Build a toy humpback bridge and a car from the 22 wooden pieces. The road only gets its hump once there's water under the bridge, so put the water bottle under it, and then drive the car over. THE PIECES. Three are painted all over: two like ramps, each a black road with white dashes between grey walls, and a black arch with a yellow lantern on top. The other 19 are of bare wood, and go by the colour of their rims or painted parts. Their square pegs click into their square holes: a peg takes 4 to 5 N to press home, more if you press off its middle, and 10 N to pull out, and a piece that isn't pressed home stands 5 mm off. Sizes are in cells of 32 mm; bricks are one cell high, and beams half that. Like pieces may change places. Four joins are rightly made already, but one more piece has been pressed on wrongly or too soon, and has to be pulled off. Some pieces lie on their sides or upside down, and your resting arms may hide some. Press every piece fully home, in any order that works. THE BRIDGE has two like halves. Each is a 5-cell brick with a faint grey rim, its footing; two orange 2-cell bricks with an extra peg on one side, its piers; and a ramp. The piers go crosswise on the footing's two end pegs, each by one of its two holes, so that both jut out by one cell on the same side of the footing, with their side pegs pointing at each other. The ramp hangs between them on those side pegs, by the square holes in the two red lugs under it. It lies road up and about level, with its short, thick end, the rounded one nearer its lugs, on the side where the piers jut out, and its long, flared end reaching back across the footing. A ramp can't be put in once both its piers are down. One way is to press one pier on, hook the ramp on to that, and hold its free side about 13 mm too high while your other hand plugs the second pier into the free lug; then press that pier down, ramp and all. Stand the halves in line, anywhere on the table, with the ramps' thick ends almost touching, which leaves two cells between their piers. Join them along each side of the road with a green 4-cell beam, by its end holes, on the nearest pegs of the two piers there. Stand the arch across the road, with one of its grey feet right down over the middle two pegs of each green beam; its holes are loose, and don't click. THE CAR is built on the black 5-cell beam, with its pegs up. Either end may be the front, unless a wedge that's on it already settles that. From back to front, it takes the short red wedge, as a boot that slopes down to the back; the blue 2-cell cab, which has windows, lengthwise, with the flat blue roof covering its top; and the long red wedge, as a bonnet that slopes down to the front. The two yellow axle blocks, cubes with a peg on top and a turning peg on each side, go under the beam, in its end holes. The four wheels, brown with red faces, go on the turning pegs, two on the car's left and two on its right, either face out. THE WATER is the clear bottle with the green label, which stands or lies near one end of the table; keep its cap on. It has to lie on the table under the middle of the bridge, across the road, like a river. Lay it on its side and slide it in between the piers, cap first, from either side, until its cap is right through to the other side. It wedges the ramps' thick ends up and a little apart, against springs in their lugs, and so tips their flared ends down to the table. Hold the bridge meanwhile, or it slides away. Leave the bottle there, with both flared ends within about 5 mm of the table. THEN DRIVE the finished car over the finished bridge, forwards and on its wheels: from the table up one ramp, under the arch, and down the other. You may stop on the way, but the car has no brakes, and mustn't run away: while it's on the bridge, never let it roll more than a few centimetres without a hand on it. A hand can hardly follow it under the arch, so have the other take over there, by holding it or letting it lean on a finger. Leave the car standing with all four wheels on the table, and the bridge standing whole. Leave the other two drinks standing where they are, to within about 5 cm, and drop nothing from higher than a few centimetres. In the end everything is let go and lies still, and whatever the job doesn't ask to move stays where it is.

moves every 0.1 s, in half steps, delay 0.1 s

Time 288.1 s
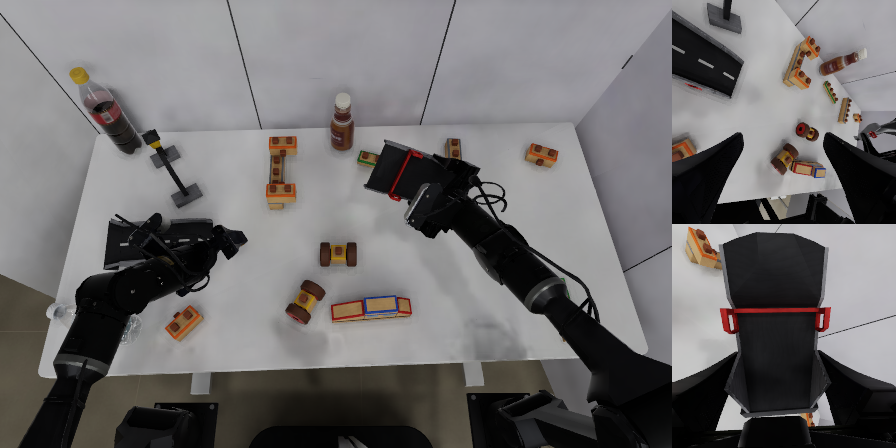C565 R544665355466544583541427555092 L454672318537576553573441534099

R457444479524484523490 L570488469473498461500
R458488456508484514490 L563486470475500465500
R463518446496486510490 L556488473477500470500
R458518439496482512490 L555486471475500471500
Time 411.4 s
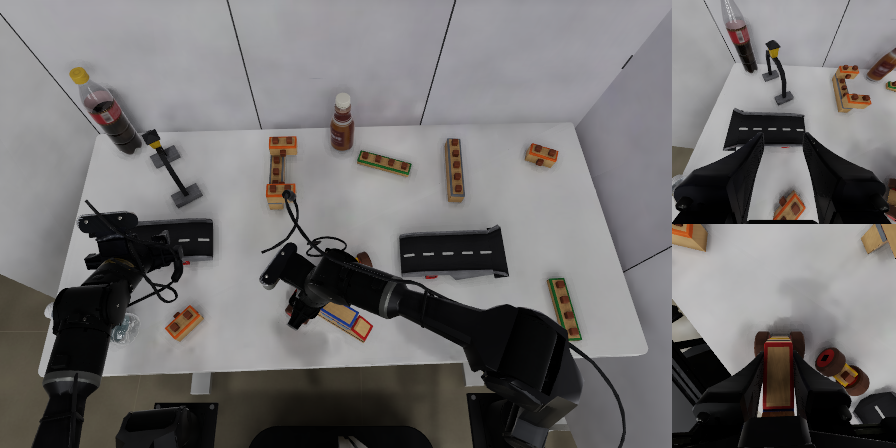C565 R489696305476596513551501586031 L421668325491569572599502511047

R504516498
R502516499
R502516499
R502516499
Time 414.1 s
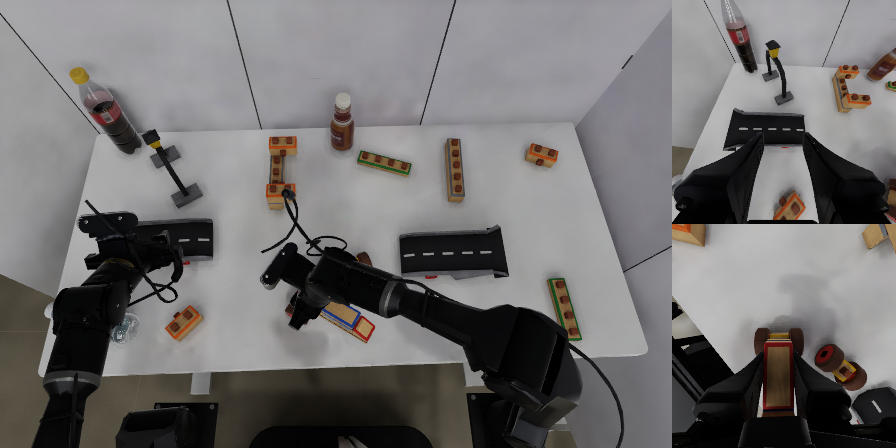C565 R490695305478597512551501586031 L421668325491569572599502511047

R499494503
R499496503
R499498503
R499500503
R499502503
R499504503
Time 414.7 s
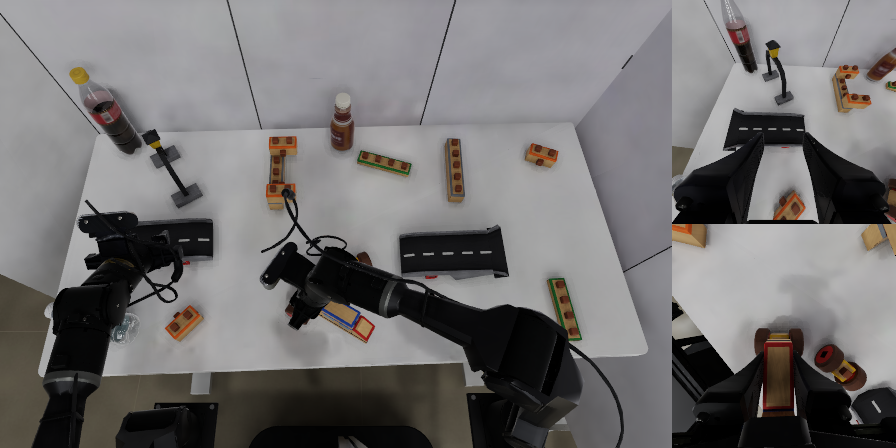C565 R490695305478597512551501586031 L421668325491569572599502511047

R501504502
R501506502
R503508501
R503506501
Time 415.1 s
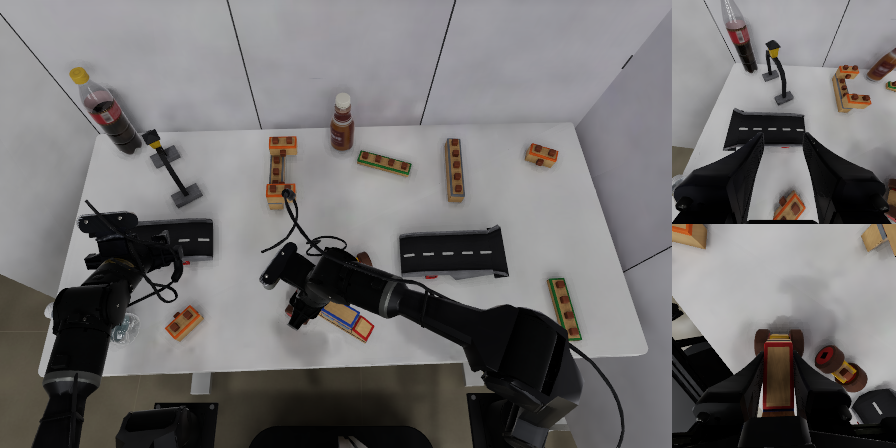C565 R490695305477597513551501586031 L421668325491569572599502511047

R501504502
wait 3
R501504502
R501506502
R501506502
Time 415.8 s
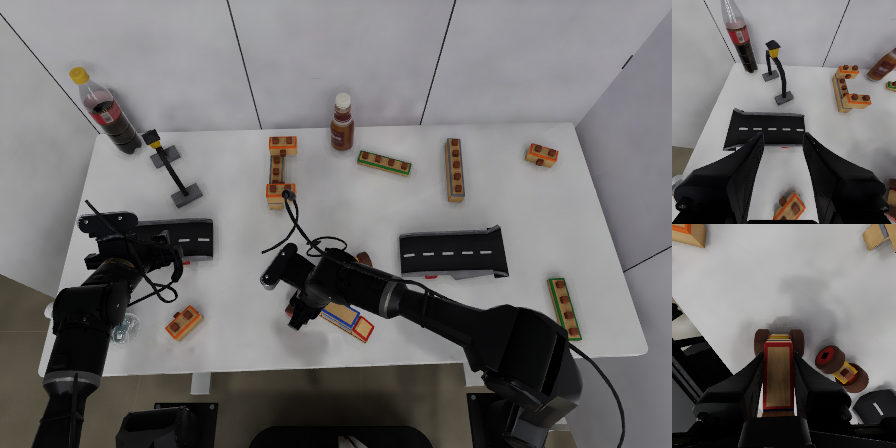C565 R490696305477597513551501586031 L421668325491569572599502511047

R501508502
R503508501
R503510501
R503510501
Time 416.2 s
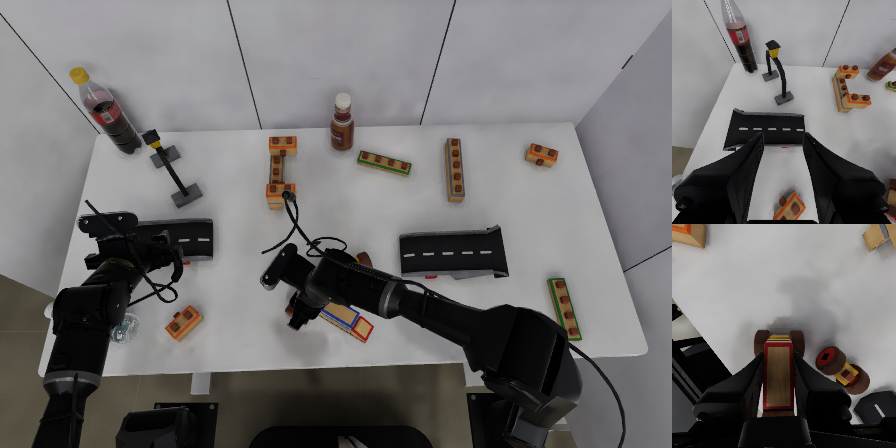C565 R489696305477596513551501586031 L421668325491569572599502511047

R503510501
R503510501
R503510501
R503512501
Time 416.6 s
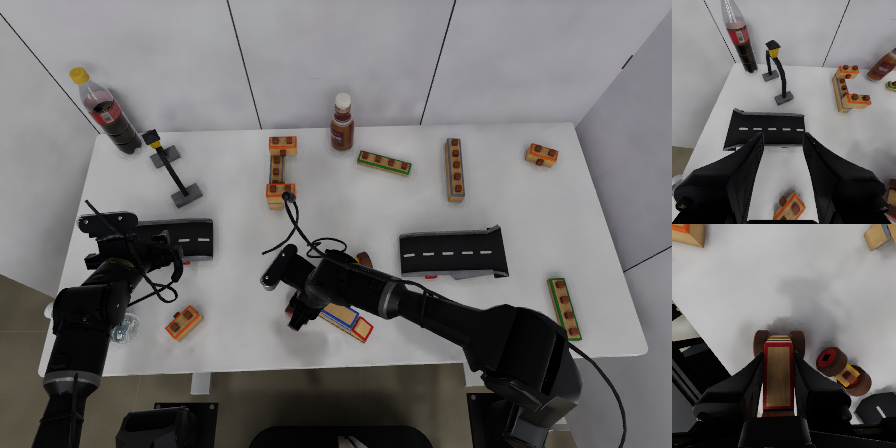C565 R489697305476596513551501586031 L421668325491569572599502511047

R504512500
R503510501
R503506501
R503506503
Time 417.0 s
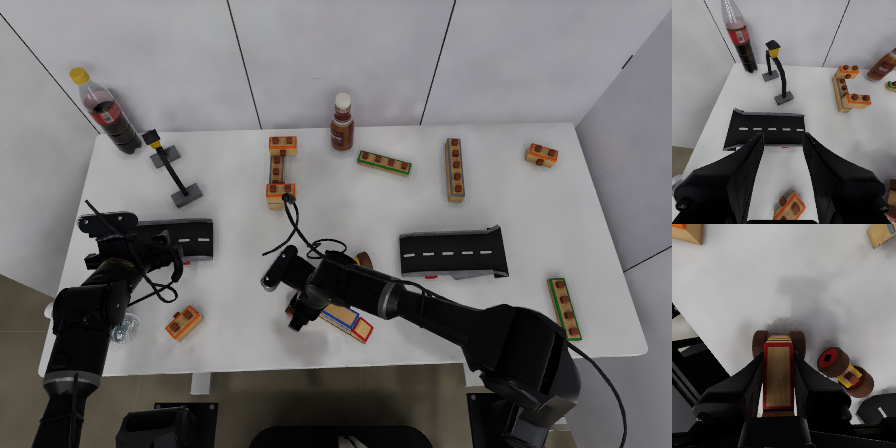C565 R489698305477596513551501586031 L421668325491569572599502511047

R503504503
R503504501
R503504501
R503504503
R503504501
R503504501
R503504503
R503504503
R503504501
R503504501
R506510500498500496490
R509516496497500493490
R509520496497500493490
R511522495494500491490
R513524495494500491490
R515526494494500491490
R515524494494500491490
R512524493496500491490
R512524493496500491490
R513524495494500491490
R523542488491500484490
R533560485489500479490
R541574479485500474490
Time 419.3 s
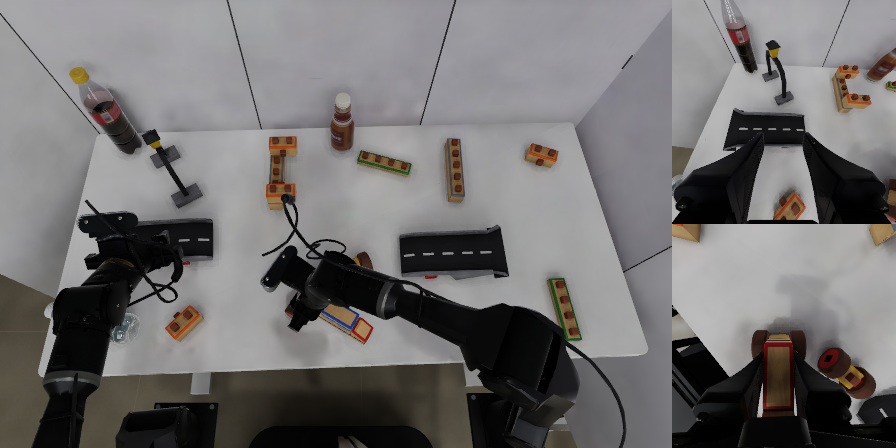C565 R489699305478597512551501586031 L421668325491569572599502511047

R549584476483500470490
R547580477484500472490
R546576475484500472490
R523538486492500486490
R504502498499500498490
R507508497
R509512496498500494490
R508506499498500496490
R504498500499500498490
R503498501500500500490
R501498502501500502490
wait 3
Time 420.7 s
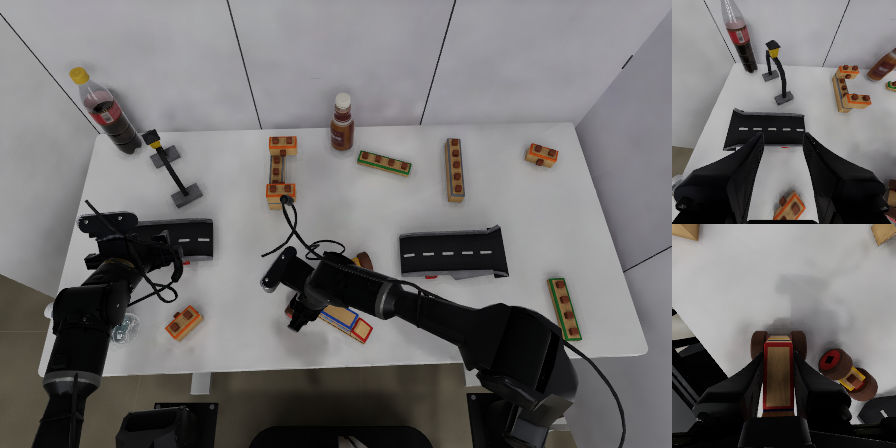C565 R489699305477597512551501586031 L421668325491569572599502511047

hold
hold
hold
hold
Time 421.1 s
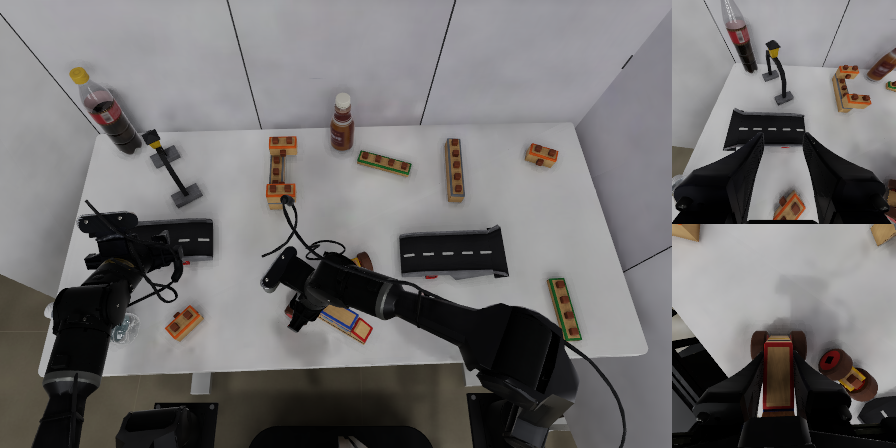C565 R489699305477597513551501586031 L421668325491569572599502511047

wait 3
R502492499
R502486499
R502478499
R502472499
R498474501
R495478504
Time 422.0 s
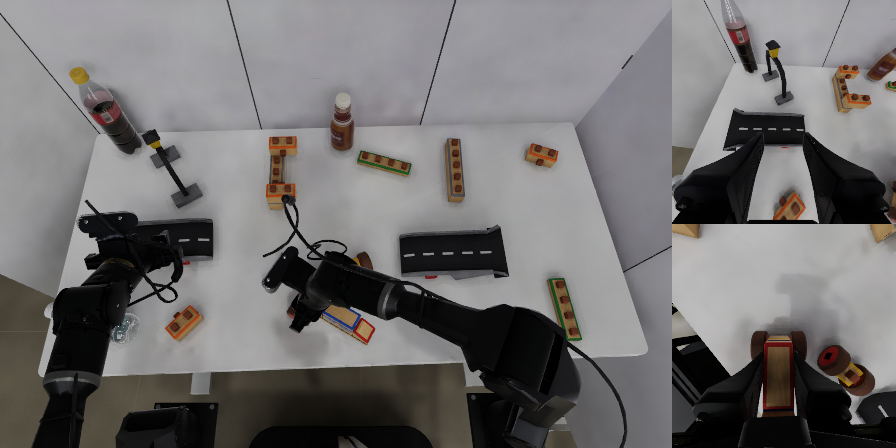C565 R490698304478597512551501586031 L421668325491569572599502511047

R494484502
R494486502
R494486502
R495486504
R495486504
R495486504
R495486504
R494486502
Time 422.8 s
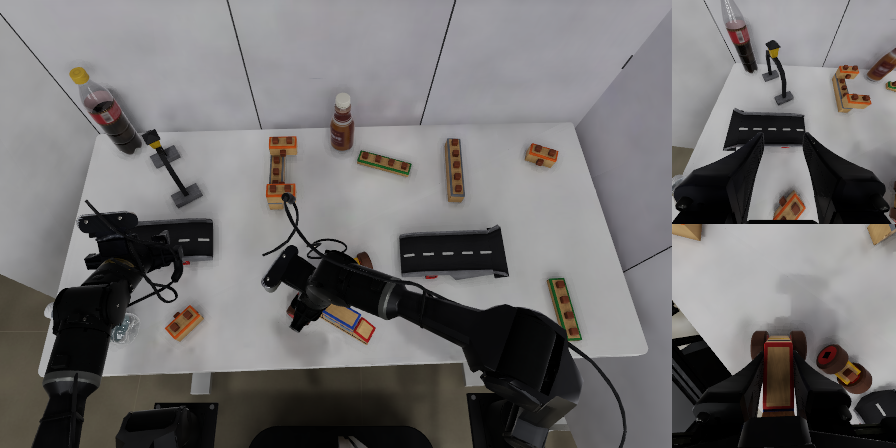C565 R490697304478597512551501586031 L421668325491569572599502511047

R496488502
R498492501
R498496501
R498496501
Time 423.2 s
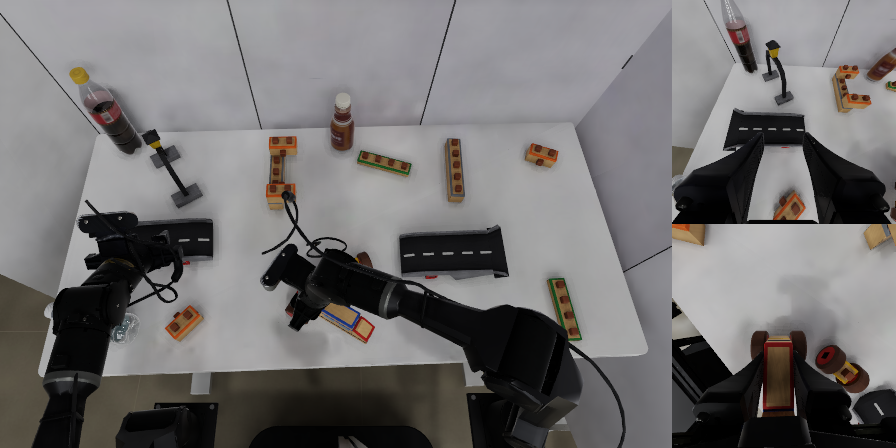C565 R490696305478597512551501586031 L421668325491569572599502511047

R498496501
R498496501
R498496501
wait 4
R500476500
R500454500
R487458510506500509490
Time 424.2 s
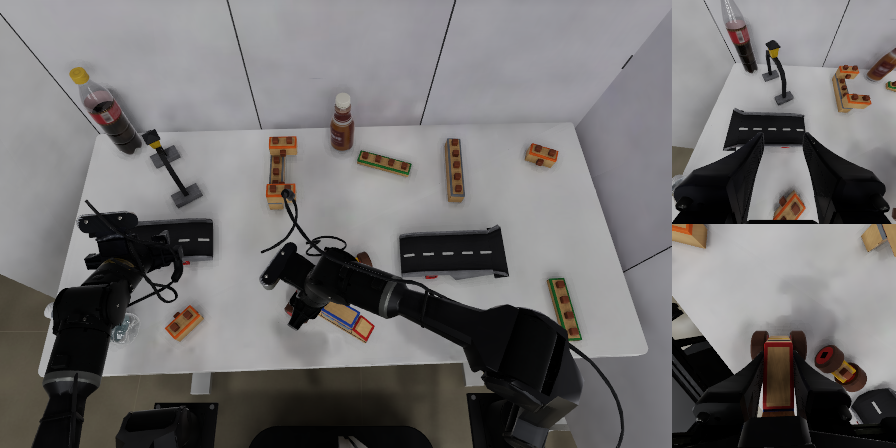C565 R490694305478597513551501586031 L421668325491569572599502511047

R473476518512500519490
R459500521518500527490
R453510523519498531490
R464514517515498522490
